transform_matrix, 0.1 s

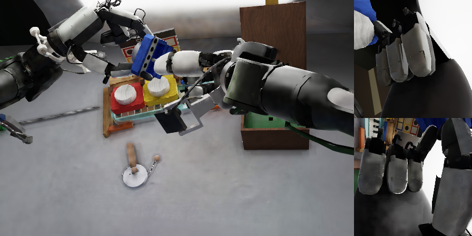R 470 21 225, 53 80 27, -60 12 79, 10, tips 40 91 66, 42 56 72, 22 76 5, 36 77 -8, 48 76 -26. L 510 76 218, -45 -89 -10, 70 -42 58, 42, tips 36 -100 66, 37 -31 69, 23 -70 6, 37 -68 -8, 51 -65 -21. Camera 6 -211 719, 56 29 -77, 20 -96 -22
right matrix: -0.605 -0.597 0.527 0.470 0.581 0.122 0.805 0.021 -0.545 0.793 0.273 0.225; gripper: 0.010; thumb: 0.040 0.091 0.066; index: 0.042 0.056 0.072; middle: 0.022 0.076 0.005; ring: 0.036 0.077 -0.008; little: 0.048 0.076 -0.026
left matrix: 0.558 0.700 -0.445 0.510 -0.187 -0.417 -0.890 0.076 -0.808 0.580 -0.102 0.218; gripper: 0.042; thumb: 0.036 -0.100 0.066; index: 0.037 -0.031 0.069; middle: 0.023 -0.070 0.006; ring: 0.037 -0.068 -0.008; little: 0.051 -0.065 -0.021

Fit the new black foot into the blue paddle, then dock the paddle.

right matrix: -0.605 -0.595 0.529 0.472 0.583 0.122 0.804 0.023 -0.543 0.794 0.273 0.225; gripper: 0.000; thumb: 0.040 0.092 0.066
left matrix: 0.559 0.700 -0.445 0.510 -0.186 -0.417 -0.890 0.076 -0.808 0.580 -0.103 0.219; gripper: 0.000; thumb: 0.037 -0.101 0.066
